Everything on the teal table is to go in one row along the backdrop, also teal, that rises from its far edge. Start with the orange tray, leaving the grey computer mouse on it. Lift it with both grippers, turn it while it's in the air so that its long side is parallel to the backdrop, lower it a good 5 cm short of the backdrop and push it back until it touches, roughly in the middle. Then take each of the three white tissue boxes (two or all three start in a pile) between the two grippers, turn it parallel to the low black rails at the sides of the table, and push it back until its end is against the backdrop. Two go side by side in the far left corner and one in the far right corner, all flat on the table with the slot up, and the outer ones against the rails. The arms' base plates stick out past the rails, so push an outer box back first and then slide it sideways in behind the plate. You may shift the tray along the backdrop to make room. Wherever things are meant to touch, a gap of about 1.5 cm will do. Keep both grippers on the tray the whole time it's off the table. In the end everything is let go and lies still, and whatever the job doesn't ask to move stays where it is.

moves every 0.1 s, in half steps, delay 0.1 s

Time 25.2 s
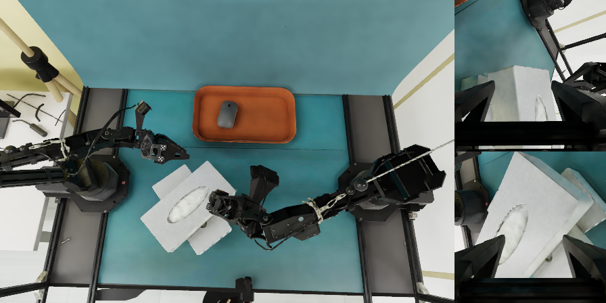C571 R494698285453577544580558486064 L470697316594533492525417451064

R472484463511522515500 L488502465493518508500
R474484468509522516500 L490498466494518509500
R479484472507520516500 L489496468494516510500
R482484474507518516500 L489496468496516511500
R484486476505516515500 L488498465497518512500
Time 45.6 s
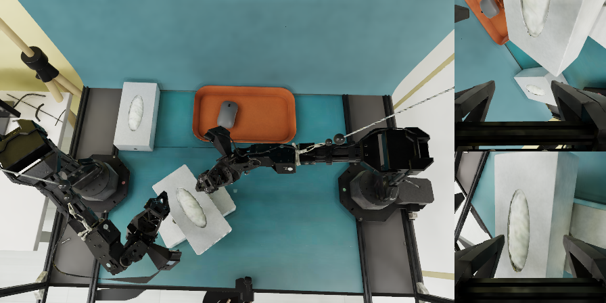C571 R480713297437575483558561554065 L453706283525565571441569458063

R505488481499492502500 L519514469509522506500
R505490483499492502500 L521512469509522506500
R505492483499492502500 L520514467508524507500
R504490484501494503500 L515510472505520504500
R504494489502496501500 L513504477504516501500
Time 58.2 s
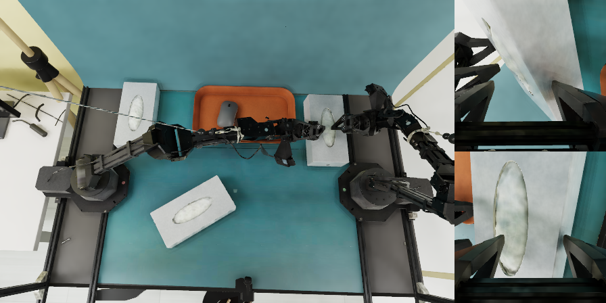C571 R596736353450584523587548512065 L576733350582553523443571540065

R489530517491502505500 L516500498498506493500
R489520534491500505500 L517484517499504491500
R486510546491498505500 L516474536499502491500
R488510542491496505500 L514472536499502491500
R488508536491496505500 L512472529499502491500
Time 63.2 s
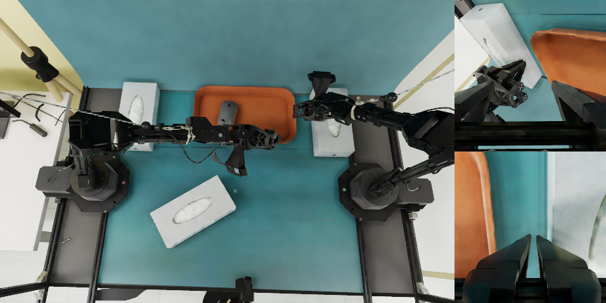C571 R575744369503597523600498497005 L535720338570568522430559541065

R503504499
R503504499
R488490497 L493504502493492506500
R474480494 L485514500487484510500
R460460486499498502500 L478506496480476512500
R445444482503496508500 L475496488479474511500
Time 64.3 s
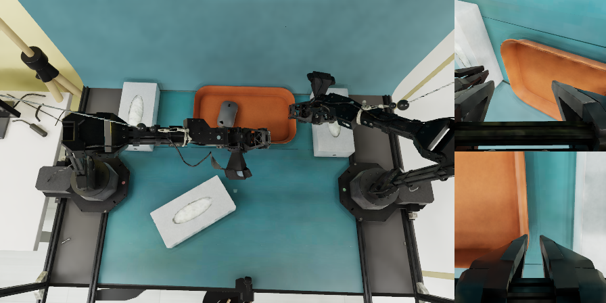C571 R564734361485596522599516495016 L525722335553582522415553506065

R433470446504494549509 L474484485479472509500
R432472443505496547513 L471486486479472509500
R434472444504496545509 L474486485480472507500
R433472441503496542512 L474486485480472507500
R437474443504496540508 L474486483480472507500
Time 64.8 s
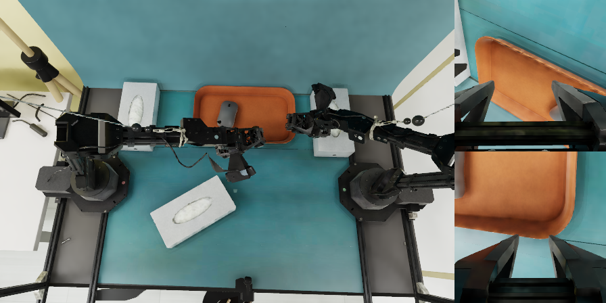C571 R553731350458588523590544496034 L518721332542588519413546483065

R437474443504496538513 L472488485479474509500
R437476443503496536509 L472488485477474508500
R437476443503496531513 L472490485477472508500
R437478441503496529509 L471492486479470509500
R439478442504496527511 L471492486479472509500
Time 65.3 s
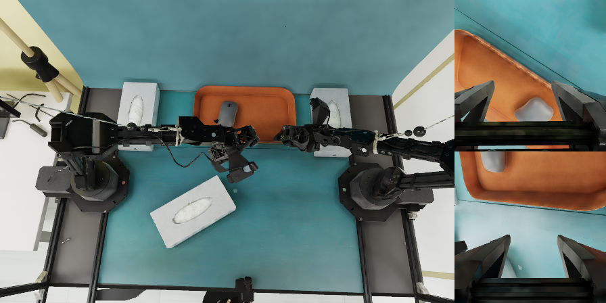C571 R541727339437574523576565498054 L511721328532594512416534459065

R441478442502498527507 L470492488479472511500
R443484443502498522505 L472492489479472511500
R442486440501498520500 L471494491479470511500
R442486440502500518500 L471494493479470509500
R442484440502502518500 L471492491477470508500
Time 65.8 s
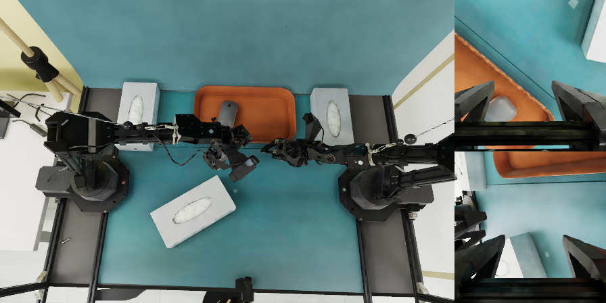C571 R529725326426562524564577498064 L503720323522598501425518436065

R439482442504504517500 L468498489479470511500
R435476442504504517500 L465502491478470513500
R435476440505506515500 L464504488478472513500
R437476441506508513500 L464504488478472513500
R436478438506510511500 L464504488478472513500
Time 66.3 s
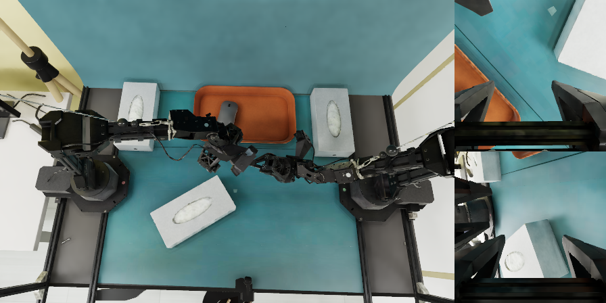C571 R519723315422556529557582496064 L496719320516598489439501420065

R437480436505512510500 L464504488478470513500
R439482437503514510500 L464504488478470513500
R439480437503516510500 L465506486478472513500
R440480435503518508500 L467506485478472513500
R441482436502520507500 L467506485478472513500
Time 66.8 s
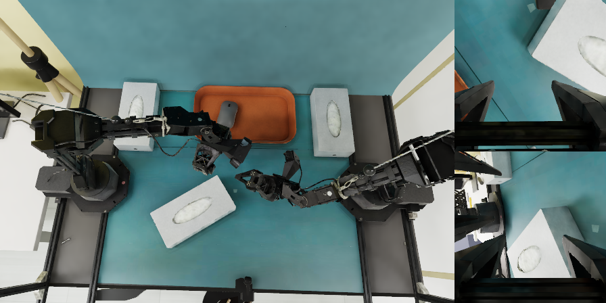C571 R509723305424552539553584492064 L490719316512597478456485412065

R443484432500522506500 L465506484477472515500
R443484432500524506500 L465506484475472514500
R445484431496526505500 L466508482475472514500
R445486431494528504500 L465508484478472513500
R447488432490528503500 L466510482477472515500
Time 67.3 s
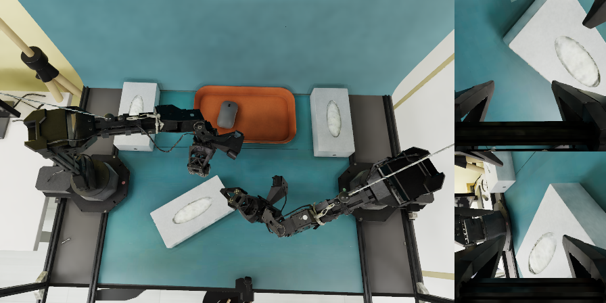C571 R498723294433551554549585481064 L483720312510593464477467409065

R451488433490528503500 L469510481477472515500
R454490437488526502500 L469510481477472515500
R459488441487524501500 L469510479475472514500
R464488445487520501500 L469510479475472514500
R467488448486516503500 L469512479475472514500
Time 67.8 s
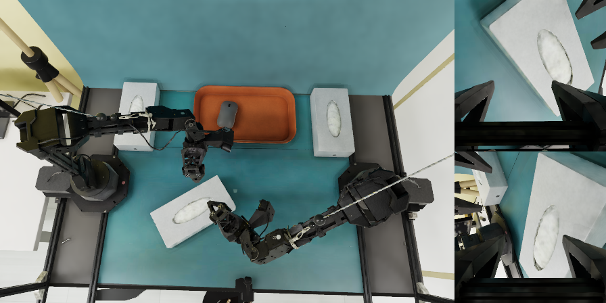C571 R489726284449557564543582462064 L476721307511586450501450414065

R472486450486514503500 L471512480476472512500
R475486454487512501500 L474514479476472512500
R476484456488510502500 L474514479477472515500
R479484460488508502500 L474516479477472515500
R483484461488506502500 L475518477475472514500
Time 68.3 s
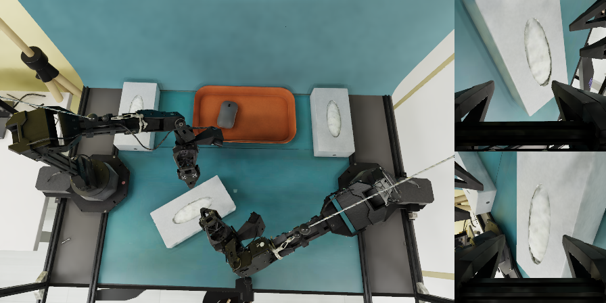C571 R485729279457563565539578451064 L471722302516579441520439424065

R484484464490504503500 L476518480475472514500
R488476470494502504500 L484516487483480510500
R489478472495500502500 L485516488486482509500
R490476470494500504500 L485516488486484509500
R491478473494500504500 L487516489486484509500
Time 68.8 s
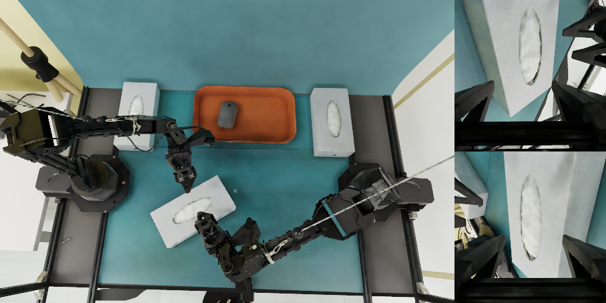C571 R483731276462566564537575445064 L467724298521572434535431436065

R492474476494500504500 L490516494487486510500
R492474477494498504500 L490514494488488508500
R491474475494498504500 L488514491486486507500
R491474475494500504500 L488516491486486509500
R492472477 L490514494488488508500
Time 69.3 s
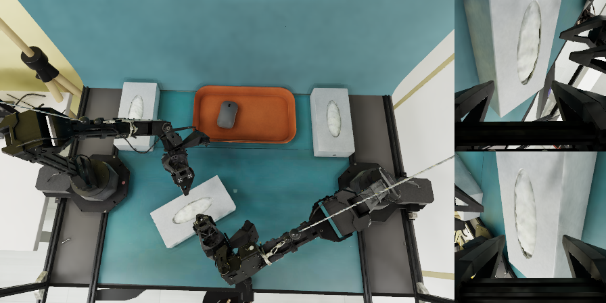C571 R482732274464569563536572441064 L465726296526567431544428446065

R494472478 L493512497491492507500
R495470481 L496510500494496504500
R495470481499496504500 L498508499496498505500
R496470483 L497508501
R497470481498496506500 L498508499
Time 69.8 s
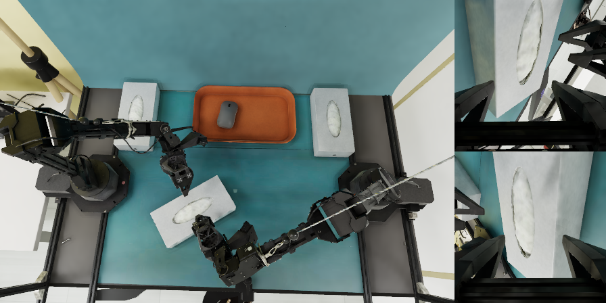C571 R481732273464569563536572441064 L464727296527566430547427449065

R497474486498496506500 L496508500
R496476488 L497508501
R497476490 L500508500
R497480497 L498506499
R498488499
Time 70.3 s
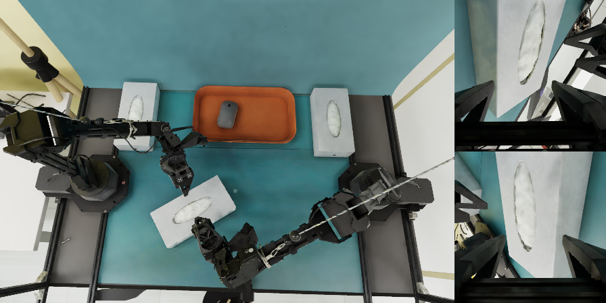C571 R481730271463569562536572441064 L464727296527566430548428450065

R499494502
hold
hold
hold
hold
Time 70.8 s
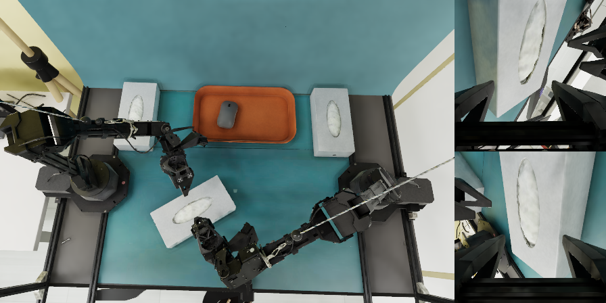C571 R481729271462569561536572441064 L464727296526566429548428451065

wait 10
R501530503501500496500 L499518497
R502560507504500495500 L496538494
R503572508505502493500 L496542494499502502500
R502582512503502493500 L500548489
R500580517502502494500 L503550486
R494562526 L505538481
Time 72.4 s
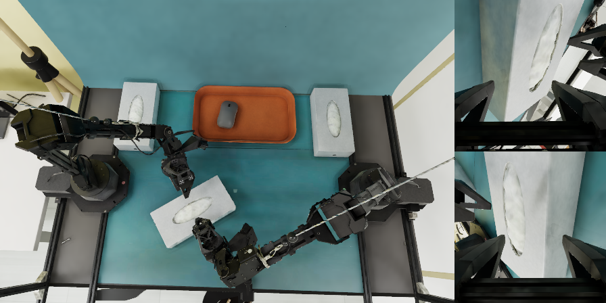C571 R481737272462569562537572442064 L464735295526565429550428452065

R491544533 L509522478
R487528544503506499500 L508504475
R488518551503508499500 L508496475500506496500
R487510559503510499500 L507490477500506496500
R486508568504512500500 L505488481500506496500
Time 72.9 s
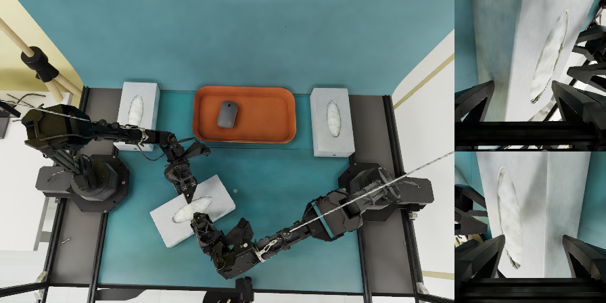C571 R479740276463569562536573442064 L465739292525565429550428452065

R484490573504512501500 L506478479500506496500
R481470576503512503500 L507466477500504494500
R477448579502506505500 L497450475502498494500
R473422580502498507500 L488440476503490497500
R465422583503486510500 L475446477507480498500
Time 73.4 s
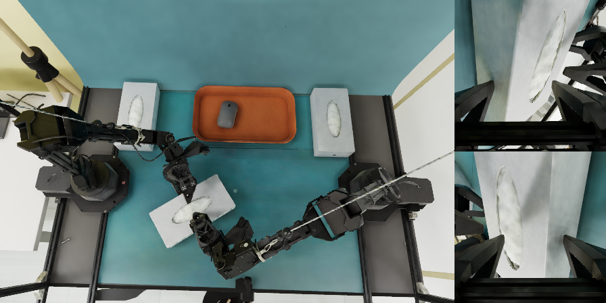C571 R478738276461569561539572443065 L465735291527566430552429453065

R463438589503478508500 L468458479507472498500
R460460590504474506500 L465474480506466500500
R458470589505472509500 L464482482506464500500
R458474584505470509500 L468488483506462500500
R458476580503468508500 L472488485506462500500
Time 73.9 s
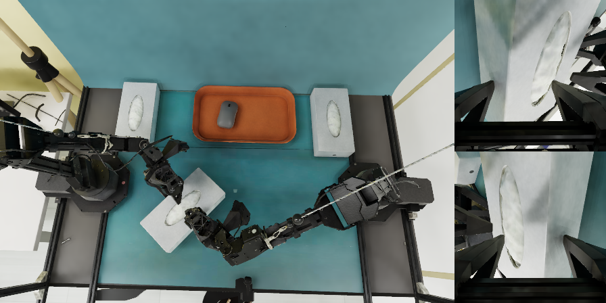C571 R473731279445569548552573455065 L456730289540572443566434464065

R457476576502468505500 L475490488506462500500
R457476571502468507500 L476488490508462501500
R456474562500468506500 L480488492507462498500
R456474556498466506500 L481486493507462498500
R456480551497466507500 L486488492508464497500
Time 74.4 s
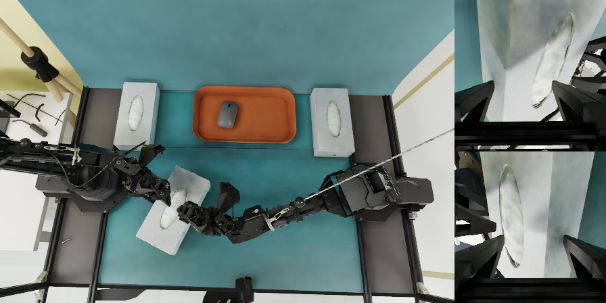C571 R466731282434569529564572475065 L448730286550577460579441484065

R457484543495466507500 L487490490508466497500
R456502534495468507500 L487498489506470496500
R457516528496472505500 L489504489507476494500
R464522520494482504500 L498504493507486494500
R471526514495488502500 L502508494507494494500
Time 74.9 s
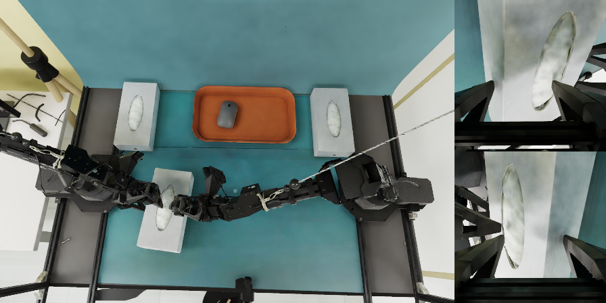C571 R460733285429570509570571494065 L441732283554581476584446506065

R473520509494490504500 L501514498506494496500
R474516505496492505500 L500516496503496497500
R476510506496496505500 L500512496503498497500
R481510505496498505500 L501508496
R483512504 L503508497503504499500
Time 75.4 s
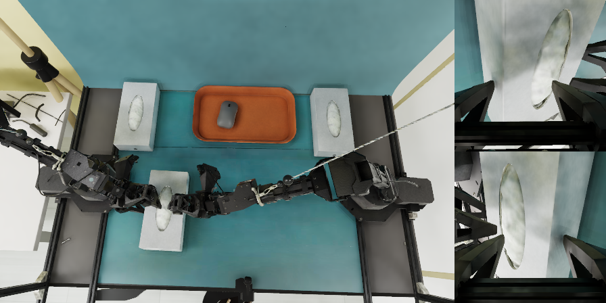C571 R458737285429571503571571499065 L439736283555581481584446512065

R487516501497500503500 L503510499
R490518505 L504510500503502499500
R492524503498500499500 L504510500
R492520503 L503508499
R492520503 L505502498
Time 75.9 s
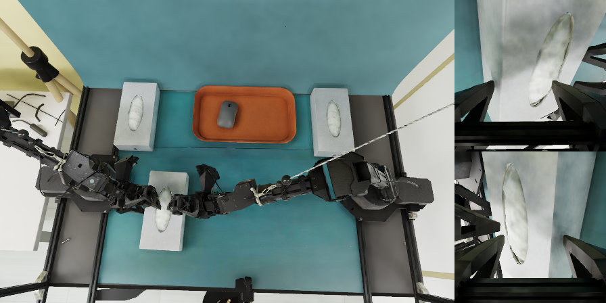C571 R457738285429570502570571499065 L439738283554582481584447511065

R493520506 L505502498
R491520505 L505500498
R491520505 L505502498
R494518504 L505500498
R494518504 L505500498
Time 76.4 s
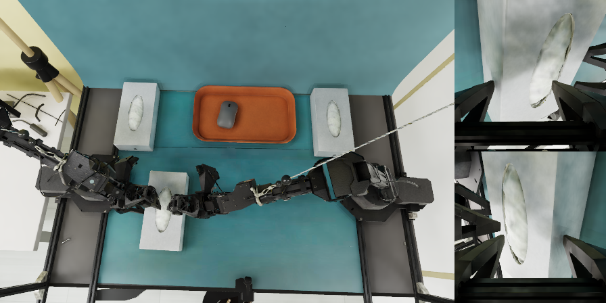C571 R457738285429570501570571499065 L438738283554582481584447511065

R494518504 L507498498
R494518504 L504500500
R494516504 L507500498
R494518504 L504502500
R494518504 L507500498
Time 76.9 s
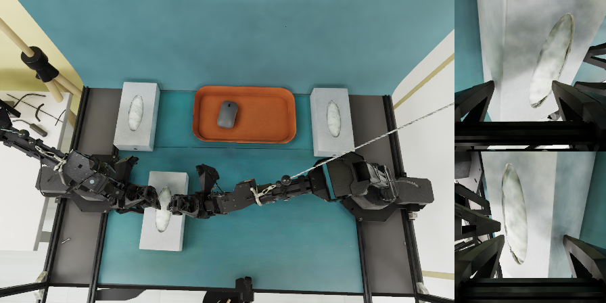C571 R457739285429570501570571499065 L438739283554582481584447511065

R496506499 L504500500503502499500
R500498494497500501500 L502502501
R508500490 L496500500504502501500
R516498491499500497500 L487500501506504502500
R523482490 L482484491506512502500
R527460491 L480468479504518500500
R532444491 L487458463506522500500
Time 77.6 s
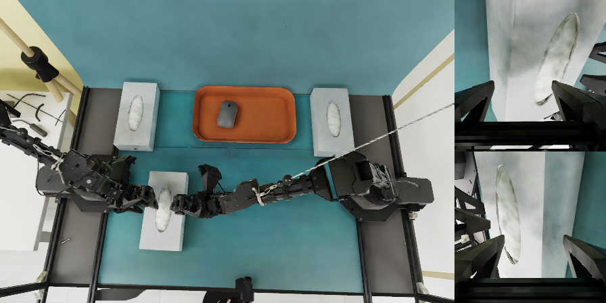C571 R459739285430571502571570499065 L436738283552583481585448509065

R536438491 L499450448508524501500
R543440489 L510456437517516507500
R552448488 L517468436524506510500
R560454489 L523478432532502511500
R565458489 L528482429534500511500
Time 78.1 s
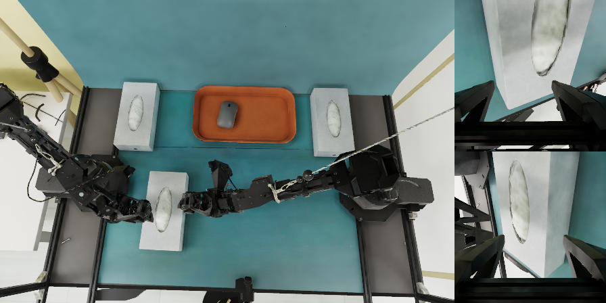C571 R468727285429571502571571499065 L435730272544588486589455498065

R566462490 L532488429535498514500
R567464488 L532492429535496514500
R567466488 L535498428535496514500
R566468490 L535500428533496513500
R559472491 L533506432533494515500
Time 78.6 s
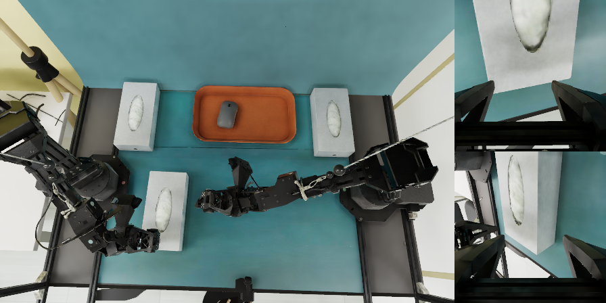C571 R482718284429570501570571499065 L441730258532594512595469491065

R555478492 L532510431533494515500
R538488491 L528520436533494515500
R524496492 L522526440533494515500
R513506494 L511536455532496512500
R507508494 L503536471526498510500
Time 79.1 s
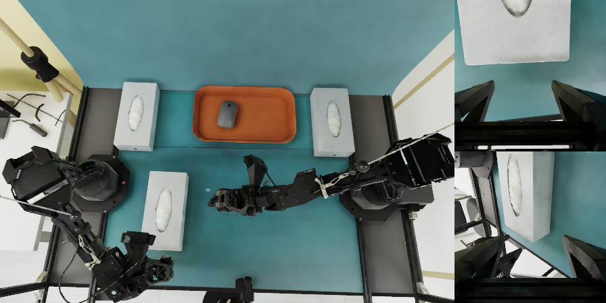C571 R491713284429570501570571499065 L446736245517591537599485492065

R503510493 L499530480520498508500
R502510494 L498522488515498506500
R502510494 L497516492511498504500
R501508498 L497512497510500502500
R500506500 L497510497508500501500
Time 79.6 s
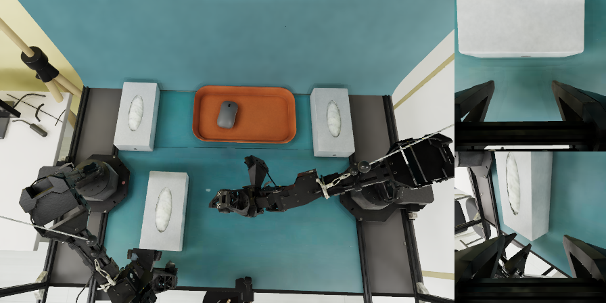C571 R491713283429570501570571499065 L446743243508586551600495493065

R500506500 L498506493506500500500
R500506500 L500504494506500500500
R498504499 L500504496506500500500
R500504500 L501506496506500500500
R500504500 L500500494
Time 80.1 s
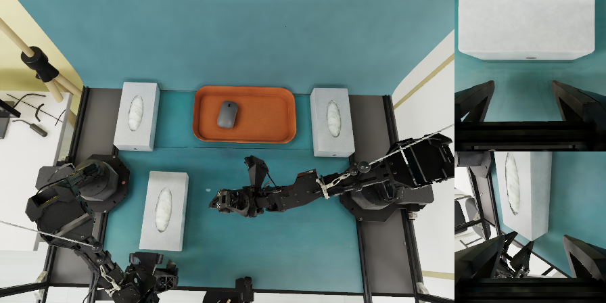C571 R491713283429570501570571499065 L445747244504583556600499494065

L505494493
L505492493
L503492493
L505490493
L502492494
L505492493
L503492497
